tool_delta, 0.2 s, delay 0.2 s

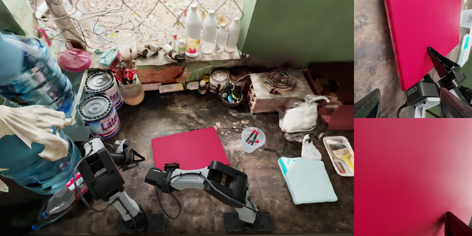R -40 953 344, 9 77 63, -4 -63 78, 58. L -202 872 357, 78 61 14, 60 -79 11, 59. Camera 984, -2 82 57, 100 3 0

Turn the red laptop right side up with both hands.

R498475480510504511497 L500500500500500500501
